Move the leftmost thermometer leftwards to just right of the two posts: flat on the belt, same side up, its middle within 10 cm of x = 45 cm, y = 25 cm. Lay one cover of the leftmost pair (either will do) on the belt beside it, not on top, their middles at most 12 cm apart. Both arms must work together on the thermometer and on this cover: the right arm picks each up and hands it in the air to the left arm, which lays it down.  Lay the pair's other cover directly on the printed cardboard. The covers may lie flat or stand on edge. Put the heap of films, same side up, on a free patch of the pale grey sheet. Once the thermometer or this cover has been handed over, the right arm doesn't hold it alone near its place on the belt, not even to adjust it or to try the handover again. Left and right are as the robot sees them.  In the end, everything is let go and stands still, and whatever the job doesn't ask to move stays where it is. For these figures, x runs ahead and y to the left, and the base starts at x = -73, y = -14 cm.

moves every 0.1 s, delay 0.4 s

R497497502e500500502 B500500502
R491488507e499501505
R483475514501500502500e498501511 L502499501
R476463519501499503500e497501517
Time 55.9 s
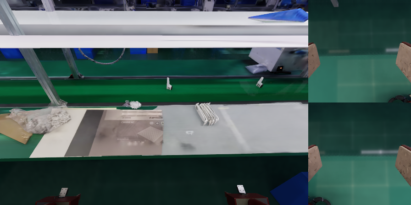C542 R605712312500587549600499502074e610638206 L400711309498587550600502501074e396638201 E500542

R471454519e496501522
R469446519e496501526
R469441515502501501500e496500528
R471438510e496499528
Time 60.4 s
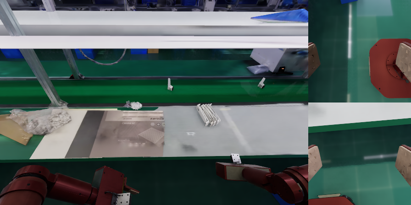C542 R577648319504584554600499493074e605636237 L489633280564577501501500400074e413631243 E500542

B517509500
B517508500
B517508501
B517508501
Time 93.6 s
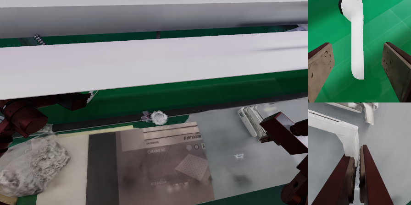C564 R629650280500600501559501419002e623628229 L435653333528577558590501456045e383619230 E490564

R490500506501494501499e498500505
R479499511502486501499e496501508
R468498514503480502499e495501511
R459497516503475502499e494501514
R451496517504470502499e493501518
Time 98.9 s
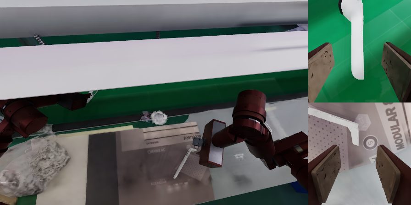C564 R559650270500600500531500595034e610626259 L435653333528577558590501456045e383619230 E490564

R498498506499505505500e501503492
R497497509499507507500e502504487
R499496513500509509500e503505484
R503495517500511510500e505506480
R509496520500514510500e506506478
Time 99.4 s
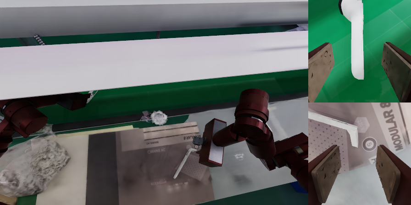C564 R559650270498600500533501594034e610626258 L435653333528577558590501456045e383619230 E490564

R516497523501516510500e507505475
R524498526502517509500e508504473
R533499527502518508500e509503473
R543501526503519506500e511502472
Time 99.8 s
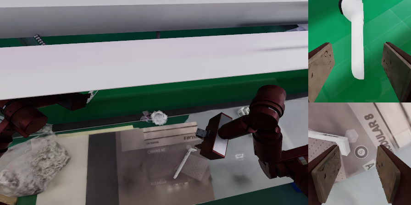C564 R558648276485599500543506590034e611628252 L435653333528577558590501456045e383619230 E490564

R552503523504519504500e512501471
R559504519504519502500e512500472
R565504514503519500500e512499474
R567504509503518499500e512498476
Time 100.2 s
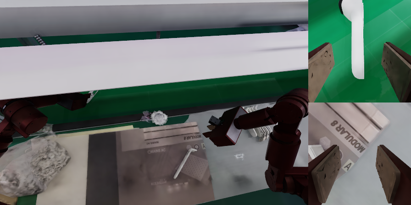C564 R570647288472595510565512575034e615630240 L435653333528577558590501456045e383619230 E490564

R566504504503517497500e511497476
R563503499503515496500e510496478
R557502496502513496500e509496481
R547501494501511496500e508496485
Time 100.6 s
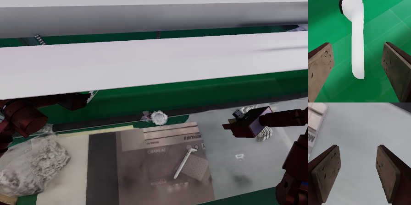C564 R595648296474594523583510555034e620630229 L435653333528577558590501456045e383619230 E490564

R535500494501507497500e506497489
R521500496501504498500e503498493
R508500499e501499497
hold
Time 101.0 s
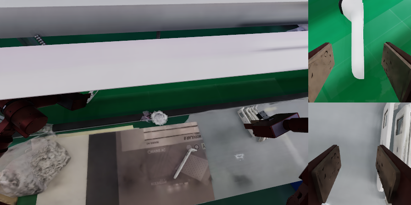C564 R620649296485594531593503537034e624628221 L435653333528577558590501456045e383619230 E490564

hold
hold
hold
R500506500500500500481
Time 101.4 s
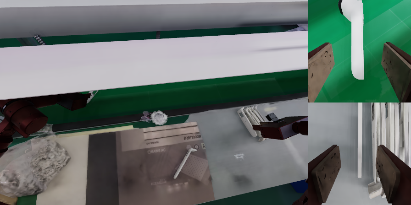C564 R628649294489594532595501532034e626628218 L435653333528577558590501456045e383619230 E490564

R500512500500500500481
R500515499500500500495
R500514500
R500514500
R500514500e501499490
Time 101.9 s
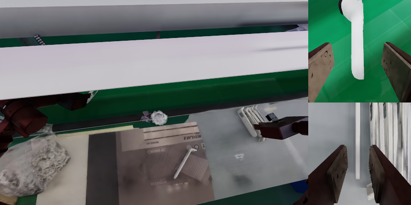C564 R628650295489594533595500531017e625628217 L435653333528577558590501456045e383619230 E490564

R500514500e502498490
R500512500
R500507499500500501485
R500502499500500501485
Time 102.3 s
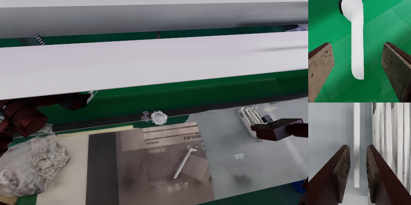C564 R628655295489594533595500531015e623628214 L435653333528577558590501456045e383619230 E490564

hold
hold
hold
R500494500
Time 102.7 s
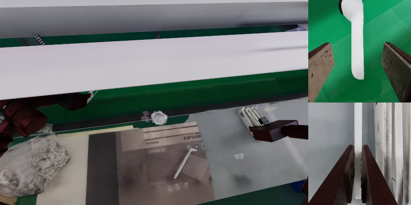C564 R629660295489594533595500531004e623628211 L435653333528577558590501456045e383619230 E490564

R500488500
R500485501
R500486500
R500487500
R500487500e512496506
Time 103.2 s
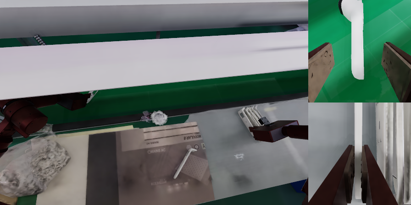C564 R628659294489594532595501531005e623628211 L435653333528577558590501456045e383619230 E490564

R501486501e514496507
R501485500
R500485500
R500487501
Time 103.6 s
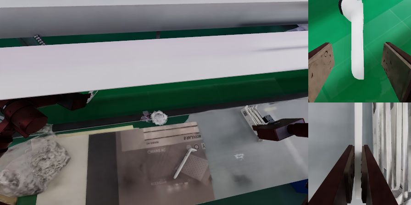C564 R628653294489594532595501531005e626627214 L435653333528577558590501456045e383619230 E490564

R500492501
R500497500
hold
hold
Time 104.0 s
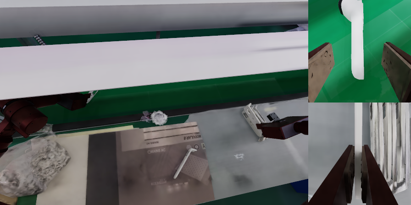C564 R628648294489594532595501531005e630626217 L435653333528577558590501456045e383619230 E490564

hold
R497500501e500500502
R488500504500497501496e498501504
R475500508501493502496e495503508
R462500511502490503496e493504511
R451499512502487504496e491504514
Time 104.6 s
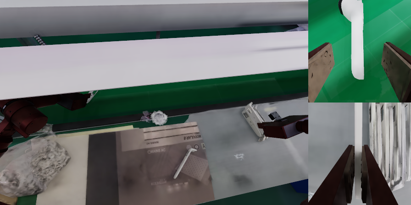C564 R628646295489594532595501531005e630626219 L435653333528577558590501456045e383619230 E490564

R442497512502485504496e490504518
R434495510503482504496e488504520
R428494506503480505496e487504521
R425493501503479505496e487503523
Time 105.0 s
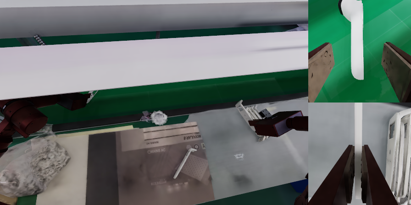C564 R616646298482593532591503542005e628627222 L435653333528577558590501456045e383619230 E490564

R424492495503477503496e487502525
R425493489503476502496e486501527
R428493483503476502496e487500527
R433495476503475501496e488498527
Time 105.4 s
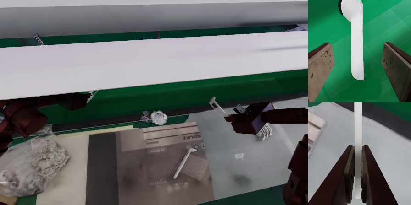C564 R588644301468590529576506565005e624628231 L435653333528577558590501456045e383619230 E490564

R441497472503475499496e489497528
R449500469502477498496e489496528
R458503467502478497496e490494527
R466505467502479496496e491493526
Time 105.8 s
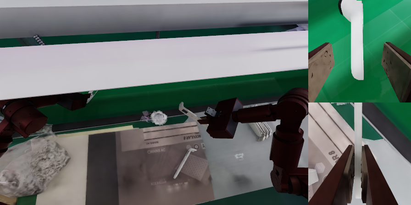C564 R557642295456588519548505587005e618629242 L435653333528577558590501456045e383619230 E490564

R475508469501481495496e491493525
R482509471501483494496e493492523
R488509475501485494496e494492521
R493509479501487495496e496493517
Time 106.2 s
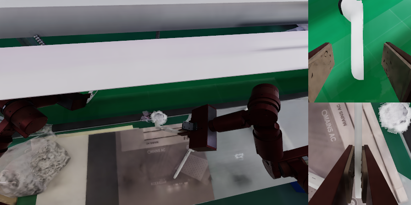C564 R536642282455589506517502599005e614627253 L435653333528577558590501456045e383619230 E490564

R497509484501490496496e498494513
R499507489501493497496e498496509
R500504494501496498496e498497506
R500501498e498499503
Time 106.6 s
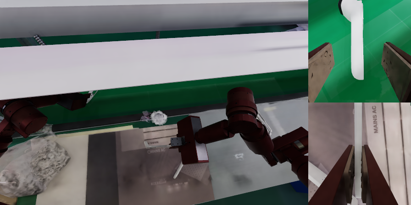C564 R530646270463593497493500600005e611624262 L434653333528577558590501456045e383619230 E490564

hold
hold
hold
hold
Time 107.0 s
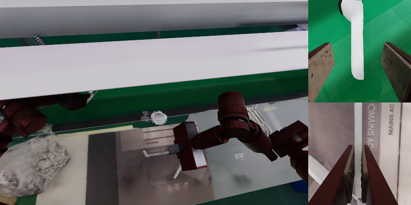C564 R529649266467594495484500599005e611622266 L434653333528577558590501456045e383619230 E490564

L523497490500506499500e504501501
L580489462499521499500e517502506
L636479421498538499500e534503511
L591485443499526499500e524502507
L591481422500530499500e527501507
L614471376501545500500e539501509
L572479415500530499500e527500506
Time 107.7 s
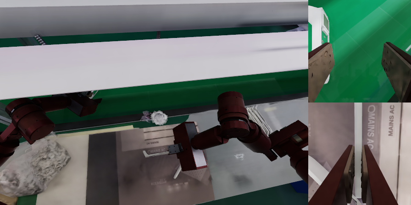C564 R529649266467594495484500599005e611622266 L457650321540577550578499438045e387619231 E490564

L543484430501523500500e521499504
L536486432502523500500e519499503
L520492463501512500500e511499502
L503499494
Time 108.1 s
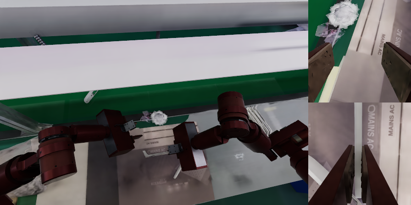C564 R529649266467594495484500599005e611622266 L499641283560576523537499407045e401620235 E490564

hold
hold
hold
L503504501500500500485
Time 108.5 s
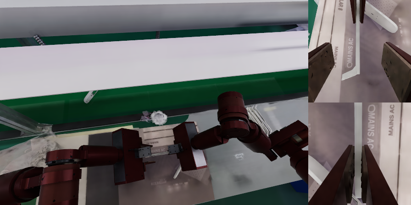C564 R529649266467594495484500599005e611622266 L510637263564576511516500401045e406619236 E490564

L506507501500500499485
L507508501
L507508501
L506507501
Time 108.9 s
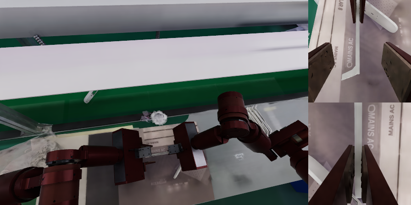C564 R529649266467594495484500599005e611622266 L510637264563577511516501401040e407619236 E490564

L506506501
L504504500
L502504500
L502505500
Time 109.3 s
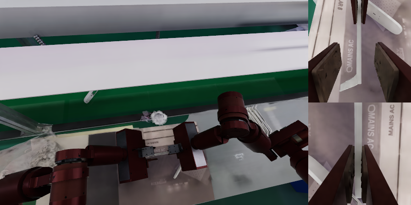C564 R529649266467594495484500599005e611622266 L512640264564576511516500401031e407620235 E490564

L502506500
L501505500
L501504500
L501504500
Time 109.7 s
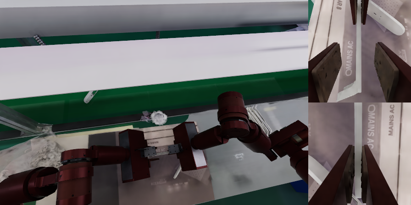C564 R529649266467594495484500599005e611622266 L514642265564576511516500401031e408620234 E490564

L501504500e498498503
L501503500e498498504
L500503501
L500503500
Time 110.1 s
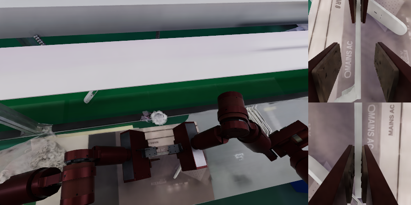C564 R529649266467594495484500599005e611622266 L515644265564576511516500401031e408621234 E490564

L501503500
L501502500
L500502500
L500502500
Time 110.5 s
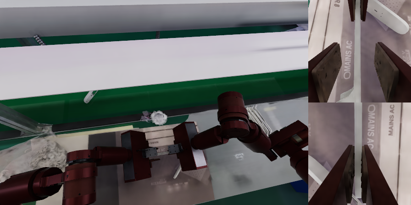C564 R529649266467594495484500599005e611622266 L515645265564576511516501401031e408620234 E490564

L501503500
L501503500
L501502500
L501502500
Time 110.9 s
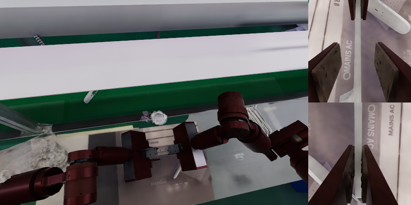C564 R529649266467594495484500599005e611622266 L515646265564576511516500401031e408620234 E490564

L500502500
L500502500
L500501500500501500470e498497504
L500500500500501500470e498497505
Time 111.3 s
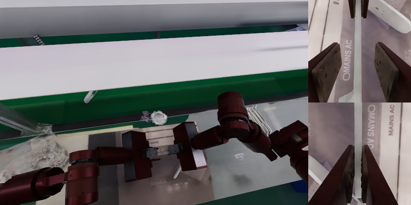C564 R529649266467594495484500599005e611622266 L516647265564576511516500401031e408621234 E490564

L500500501500500500494
hold
hold
hold
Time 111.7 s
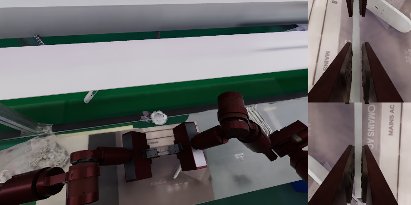C564 R529649266466594495484500599005e611622266 L516648264564576510515500401006e407620234 E490564

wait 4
R500500499500500500526
R500500500500500500526
R499500500499501500513
hold
hold
hold
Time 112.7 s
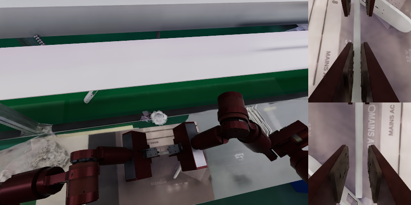C564 R529649266466594495484500599023e611622266 L516648265564576510515500401004e407620234 E490564

R504495501500500500540
R507490501500500500540
R508488501500500500520e492505492
R508488502e488508487
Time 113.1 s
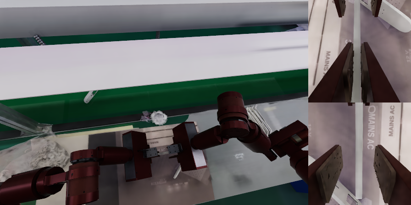C564 R529649266466594495484500599030e611622266 L516648265564576510515500401005e407620234 E490564

R507489500
R507488501
R507488501
R505492501e488506490
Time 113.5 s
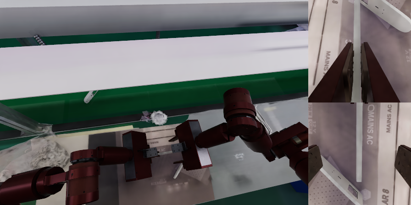C564 R532645266467594494483500599073e609623265 L516648265564576510515500401005e407620234 E490564

R502497501e489507488
hold
hold
hold
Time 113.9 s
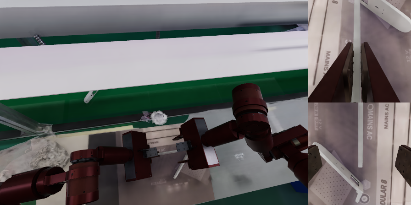C564 R534640267466594494483500599074e607623264 L516648265564576510515500401005e407620234 E490564

L498499508500498500497e501500500
L493495531501491499497e501500500
L483492560503483498497e502501498
L469491582504476498497e503503496
L454492592503472498497e505503495
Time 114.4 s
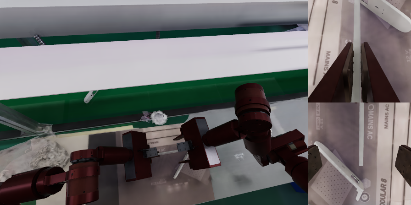C564 R535640266466594494483501599074e605625262 L516648265564576510516500401005e407620234 E490564

L439498593502469498497e505504494
L427505585500468499497e505504494
L421513571498469500497e506504494
L422519554497472500497e507504493
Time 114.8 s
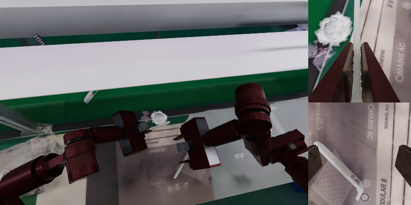C564 R535640266466594494483501599074e605625262 L505645293560574531542504409005e408621234 E490564

L432522536496477500497e506504494
L447521522496483501497e505503496
L469513511497490501497e503501498
L489505503499496500497e501501499
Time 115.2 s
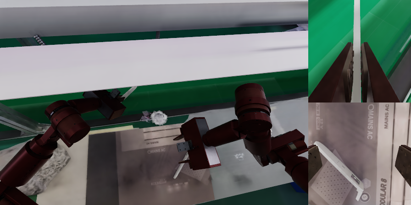C564 R535640266466594494483501599074e605625262 L474648327541574554578503438005e410623231 E490564

hold
hold
hold
hold
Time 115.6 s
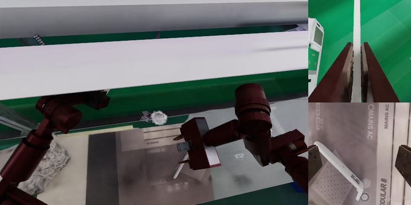C564 R535640266466594494483501599074e605625262 L456655335528577558590501456005e412624229 E490564

L500506500
L500512500
L499514500
L500514500e488500500
L500514500e486499501
L498515499
